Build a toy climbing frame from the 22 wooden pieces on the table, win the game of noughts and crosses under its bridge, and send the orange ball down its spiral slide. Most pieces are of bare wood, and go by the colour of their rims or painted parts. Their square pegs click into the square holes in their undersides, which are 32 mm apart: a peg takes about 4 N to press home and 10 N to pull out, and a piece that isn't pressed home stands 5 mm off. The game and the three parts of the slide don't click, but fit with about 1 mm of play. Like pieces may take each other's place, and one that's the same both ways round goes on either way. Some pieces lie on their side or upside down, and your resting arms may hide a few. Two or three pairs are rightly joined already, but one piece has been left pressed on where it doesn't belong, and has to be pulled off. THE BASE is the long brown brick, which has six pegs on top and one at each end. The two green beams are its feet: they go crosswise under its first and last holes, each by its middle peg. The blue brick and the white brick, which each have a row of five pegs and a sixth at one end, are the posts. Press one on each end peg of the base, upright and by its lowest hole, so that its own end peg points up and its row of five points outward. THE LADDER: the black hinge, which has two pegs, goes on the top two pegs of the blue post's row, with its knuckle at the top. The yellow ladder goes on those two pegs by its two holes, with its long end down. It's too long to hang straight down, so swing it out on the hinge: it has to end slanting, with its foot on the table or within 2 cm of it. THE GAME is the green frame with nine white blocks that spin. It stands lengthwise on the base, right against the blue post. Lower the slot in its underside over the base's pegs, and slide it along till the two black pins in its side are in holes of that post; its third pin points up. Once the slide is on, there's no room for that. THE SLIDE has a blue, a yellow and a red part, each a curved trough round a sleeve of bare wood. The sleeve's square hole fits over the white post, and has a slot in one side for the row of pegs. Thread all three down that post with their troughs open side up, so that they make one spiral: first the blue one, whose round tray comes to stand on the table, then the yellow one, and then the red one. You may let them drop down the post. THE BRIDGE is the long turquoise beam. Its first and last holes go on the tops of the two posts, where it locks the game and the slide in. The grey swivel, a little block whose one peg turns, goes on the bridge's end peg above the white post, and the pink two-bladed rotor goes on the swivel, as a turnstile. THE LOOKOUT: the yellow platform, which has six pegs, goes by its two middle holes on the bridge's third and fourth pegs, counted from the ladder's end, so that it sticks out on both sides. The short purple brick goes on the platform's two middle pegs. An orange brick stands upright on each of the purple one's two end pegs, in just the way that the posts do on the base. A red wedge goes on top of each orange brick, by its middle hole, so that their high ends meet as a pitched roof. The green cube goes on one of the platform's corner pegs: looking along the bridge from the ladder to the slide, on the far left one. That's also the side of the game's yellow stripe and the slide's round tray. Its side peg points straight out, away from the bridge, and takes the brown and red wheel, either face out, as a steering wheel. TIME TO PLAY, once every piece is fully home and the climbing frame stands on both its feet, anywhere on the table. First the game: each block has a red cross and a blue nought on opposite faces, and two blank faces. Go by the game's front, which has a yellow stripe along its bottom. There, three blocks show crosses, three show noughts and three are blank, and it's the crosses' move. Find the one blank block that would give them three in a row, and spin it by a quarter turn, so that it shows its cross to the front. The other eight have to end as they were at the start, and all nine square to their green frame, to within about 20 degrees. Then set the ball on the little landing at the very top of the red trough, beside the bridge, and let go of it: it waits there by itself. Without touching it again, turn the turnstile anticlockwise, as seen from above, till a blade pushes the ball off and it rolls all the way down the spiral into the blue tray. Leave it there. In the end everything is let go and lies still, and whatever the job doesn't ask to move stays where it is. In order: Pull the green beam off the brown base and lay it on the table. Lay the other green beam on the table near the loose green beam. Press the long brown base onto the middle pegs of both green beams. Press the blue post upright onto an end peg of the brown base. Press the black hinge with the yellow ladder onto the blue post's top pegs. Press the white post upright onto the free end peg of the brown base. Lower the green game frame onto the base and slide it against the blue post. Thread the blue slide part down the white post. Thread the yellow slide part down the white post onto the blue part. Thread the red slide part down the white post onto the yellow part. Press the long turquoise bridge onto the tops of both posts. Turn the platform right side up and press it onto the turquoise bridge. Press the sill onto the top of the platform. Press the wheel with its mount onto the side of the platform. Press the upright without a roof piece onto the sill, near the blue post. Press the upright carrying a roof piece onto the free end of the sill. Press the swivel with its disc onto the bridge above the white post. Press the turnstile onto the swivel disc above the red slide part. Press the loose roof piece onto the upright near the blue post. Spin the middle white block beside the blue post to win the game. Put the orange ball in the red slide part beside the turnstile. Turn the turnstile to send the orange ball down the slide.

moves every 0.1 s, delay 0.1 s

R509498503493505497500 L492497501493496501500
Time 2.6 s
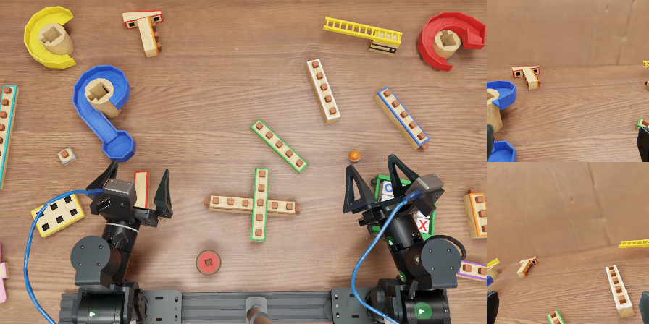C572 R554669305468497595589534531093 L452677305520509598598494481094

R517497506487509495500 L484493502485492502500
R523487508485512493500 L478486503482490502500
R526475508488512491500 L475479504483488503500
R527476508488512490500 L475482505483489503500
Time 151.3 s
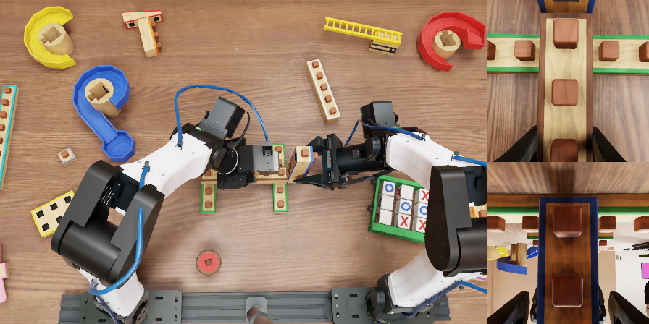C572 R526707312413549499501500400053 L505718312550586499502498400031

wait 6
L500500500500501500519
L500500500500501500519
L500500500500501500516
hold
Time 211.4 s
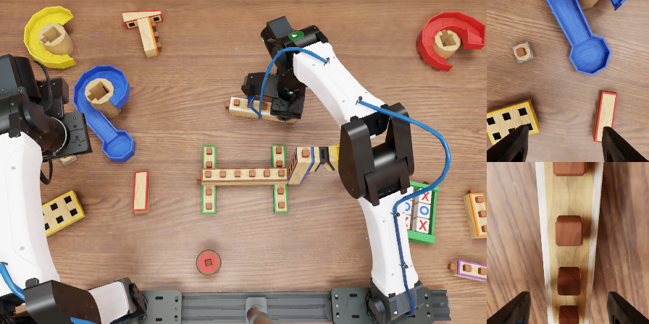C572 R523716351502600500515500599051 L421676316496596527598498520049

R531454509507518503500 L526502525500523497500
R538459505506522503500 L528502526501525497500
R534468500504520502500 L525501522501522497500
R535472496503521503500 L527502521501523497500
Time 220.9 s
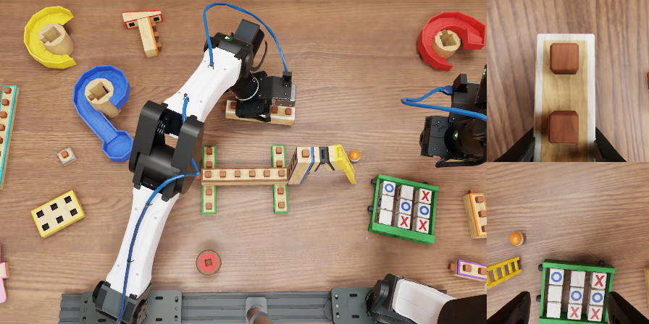C572 R585675317505596529600498490051 L513720350546588488493490401031

R459492523504472500500 L475464504490478494490
R459492522504473500500 L478466500489478494490
R458492520505473500500 L481468498488478493490
R457492518505473500500 L482467497488478493490
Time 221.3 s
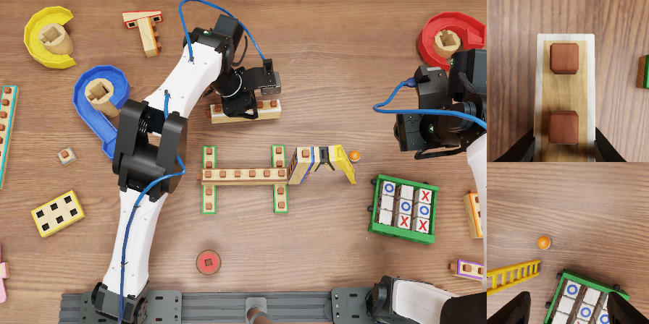C572 R574674322497595532598497517051 L504716349548587487516477404031

R456491515505473501500 L482467498489478493490
R454492514505473501500 L482467498489478494490
R454492512505473501500 L483467497489479494490
R453492511505472501500 L483467497489479493490
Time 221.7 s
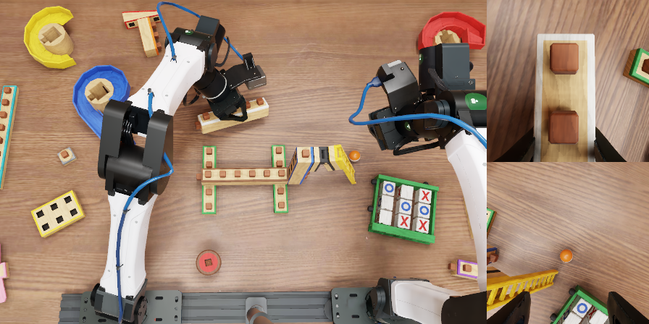C572 R561674325489594533591495542051 L498714346550585485538463415031

R452491509505472501500 L483468496489478493490
R452491507505473501500 L483469496489478494490
R451491505506473501500 L484469495488478494490
R451492503506473502500 L485469495488479494490
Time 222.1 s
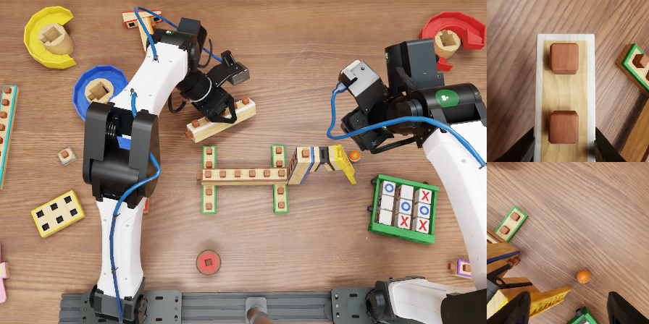C572 R548673326481593533576493565051 L491711343553583484555452432031

R450493501505473502500 L485470495489479494490
R450493499505473502500 L485471495489478494490
R449495497505472502500 L485471494489478494490
R449495495504472502500 L485471494488478494490
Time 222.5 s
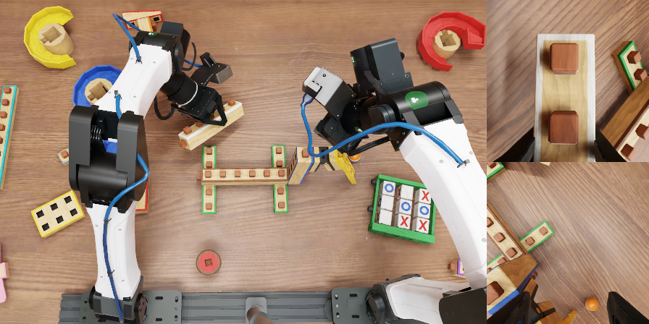C572 R534673325473591530557490582051 L485708340556581483568443454031

R449498492504472501500 L486471493488478494490
R449500491504473501500 L487472493489478494490
R450503488503473501500 L488472493489479494490
R450505487502473501500 L488472493489479494490
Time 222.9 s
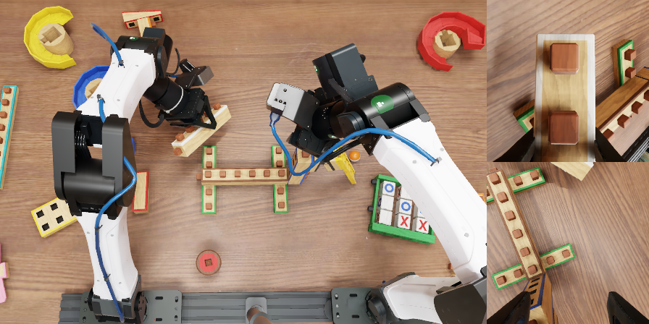C572 R520675321466591525533487594051 L480706335559579482576438480031

R463502492502480502500 L492475497493484494490
R471511492499484500500 L494476498495486494490
R476521491497487497500 L495477498495487494490
R474532487494486495500 L493477497494487494490
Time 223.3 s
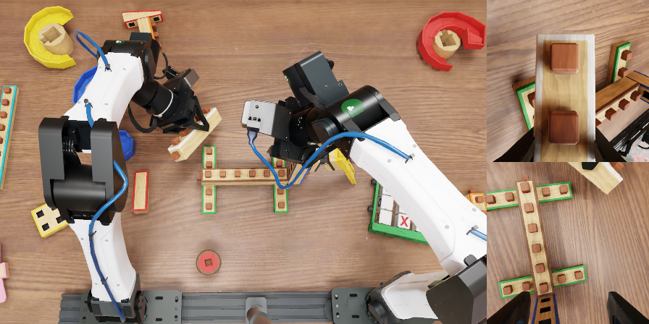C572 R511678318463591518514486598051 L477704333562577483578438501031

R480527488495489496500 L495477499497489494490
R487532489494491494500 L494478499497489494490
R491539489493493493500 L494477497496487494490
R492545489492493491500 L493477497495486494490
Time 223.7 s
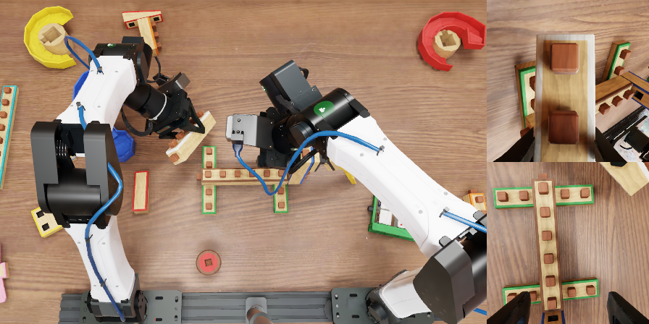C572 R506686315466593511504490599051 L474703330564575482577438515031

R494548487491494490500 L492476495493484494490
R495545487492495491500 L491476493491482494490
R494539491494497494500 L490476491489480494490
R493534494496498497500 L490476491488479494490
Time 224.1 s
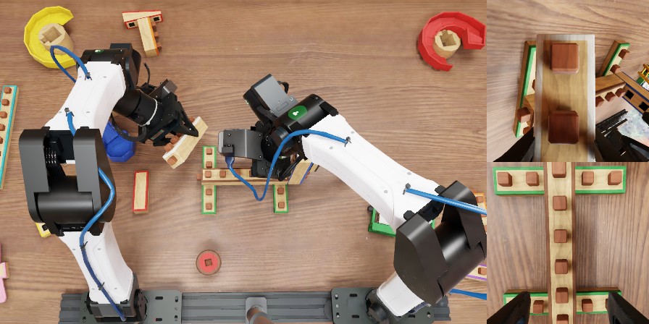C572 R505700313474597502499497600051 L471701326566573483573441534031

R494522495497499499500 L491476492487479494490
R496514493497499498500 L492477492487479494490
R496509493497499499500 L492479492487479494490
R495508494 L492480492487478494490
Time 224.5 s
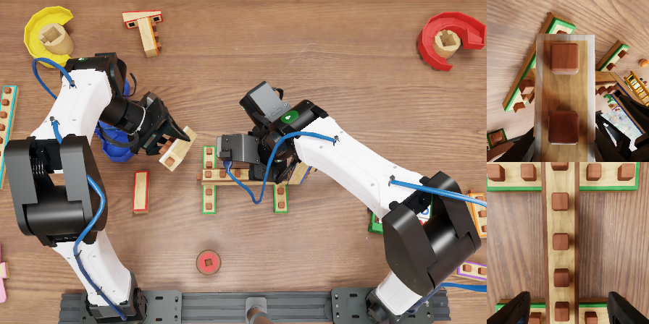C572 R504705313475597502499498600051 L468698322570570484564449558031

R496508494498499499500 L493481493487478493490
R496508494497499499500 L493482493487478493490
R497507495 L494484495488479493490
R499505497 L494486496488479493490
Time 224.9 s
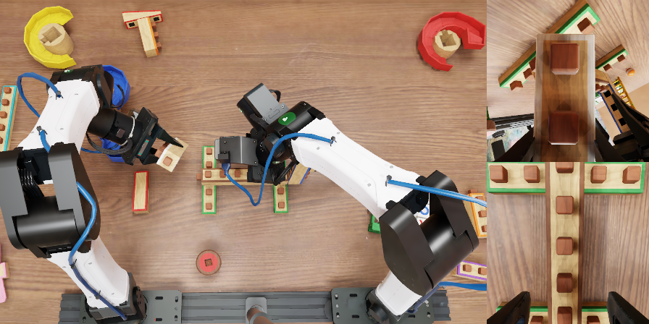C572 R503706312475597501498499600051 L465698317574566487549461578031

R499501498 L494488497489479493490
R499499498 L494490498489478493490
R499499498 L494498499488479492490
L495505499486479491490
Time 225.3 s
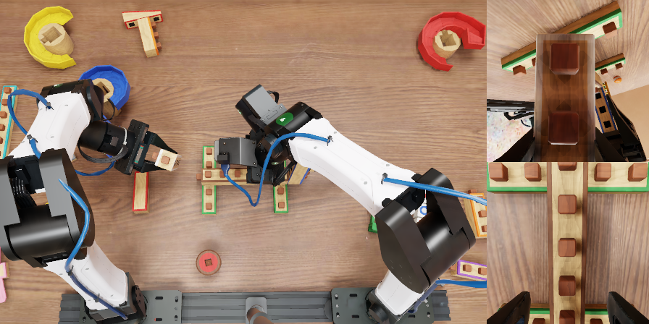C572 R503707311476597500498500600051 L462699313577563491531475592031

L495511499485479490490
L496515499485478489490
L497509502489483490490
L500508501489485490490
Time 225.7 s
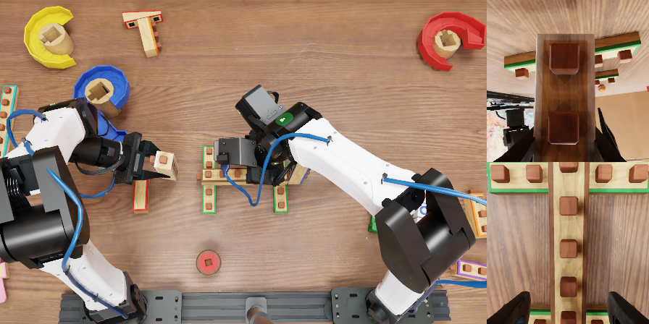C572 R503707311476597499498500600051 L461704311581559496514487598031

L502507503492486491490
L502507501492486491490
L506501503495490493490
L508496506498493494490
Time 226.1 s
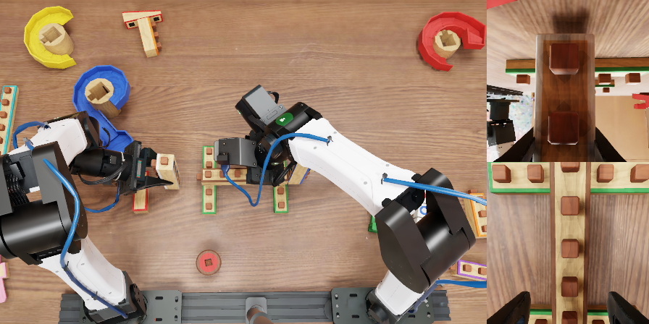C572 R503707311476597499498501600051 L461710308584555499501500600031

L510493507500495494490
L511491506502497495490
L511490507503498495490
L511489507504498495490
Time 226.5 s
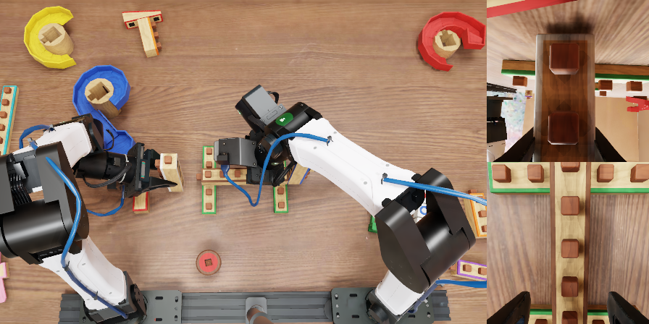C572 R503707311476597499498501600051 L463711308584554500497504600031

L511488507504498496490
L508487507504498496490
L505487507504498496490
L502488507505498496490
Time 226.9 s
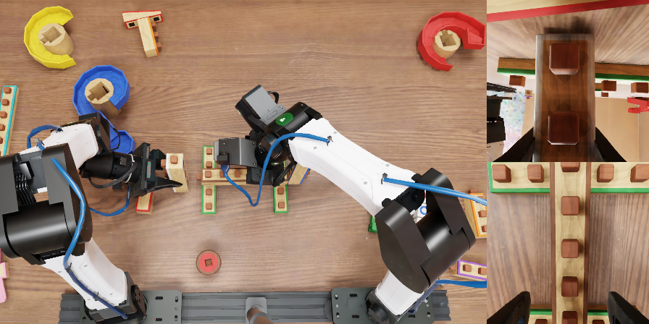C572 R503707311476597499498501600051 L466711308584554500497505600031

L502488507506498496490
L502488507506498496490
L502487508506498496490
L502489507505499496490
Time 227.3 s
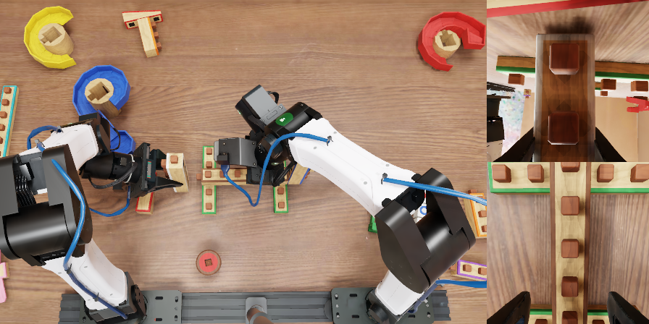C572 R503707311476597499498501600051 L466711309585553501497504600031

L501493505503499497490
L500496504
L499497503
L499498502
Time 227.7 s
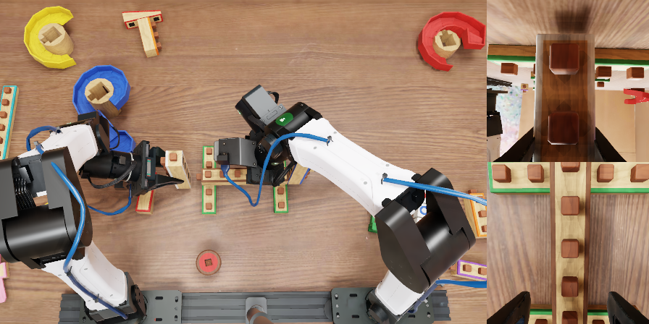C572 R503707311476597499498501600051 L467709310586551503495502600031

L499499502
L499499502
L499499502
hold
hold
